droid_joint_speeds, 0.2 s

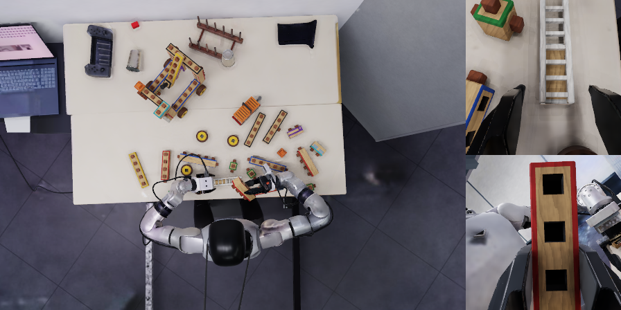R joints -44 -84 66 -20 104 2 72, 167 -67 205, -13 97 22, 71 24 -66, 31. L joints -26 65 -33 -31 -27 33 -50, 197 63 46, 0 -71 -70, -100 -1 1, 50. Camera 240 -24 1505, 5 -1 -100, -9 -100 0

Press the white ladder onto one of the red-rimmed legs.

[0.00, 0.00, 0.00, 0.00, 0.00, 0.00, 0.00, 1.00, -0.03, -0.23, -0.21, 0.04, 0.18, 0.08, 0.13, 0.38]
